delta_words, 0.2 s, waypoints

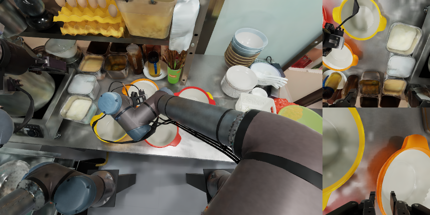R -137 655 331, 11 90 43, 21 -44 87, 28. L -361 343 304, 0 88 48, -100 1 -1, 87. Camera 769, 0 90 44, 100 0 0

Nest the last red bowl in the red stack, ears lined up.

R right 70 up 30 near 20 tipnear 4 ccw 7 L open 1
